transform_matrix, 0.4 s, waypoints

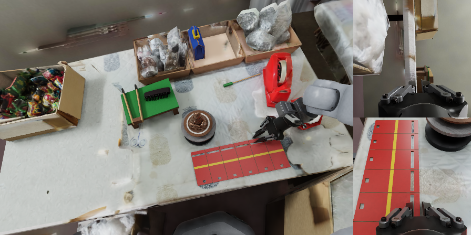R 363 -317 11, 6 50 -87, 99 -10 1, 18. L 168 234 3, 100 -6 0, 1 0 100, 12. Camera 137 -56 851, 45 0 -89, -27 -95 -14
right matrix: 0.086 0.995 0.058 0.363 0.862 -0.103 0.496 -0.317 0.500 0.007 -0.866 0.011; gripper: 0.018
left matrix: 0.056 0.005 0.998 0.168 0.998 0.003 -0.056 0.234 -0.003 1.000 -0.005 0.003; gripper: 0.012

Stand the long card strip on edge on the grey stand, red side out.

right matrix: 0.087 0.995 0.057 0.363 0.862 -0.104 0.496 -0.318 0.499 0.006 -0.867 0.009; gripper: 0.015
left gripper: 0.011
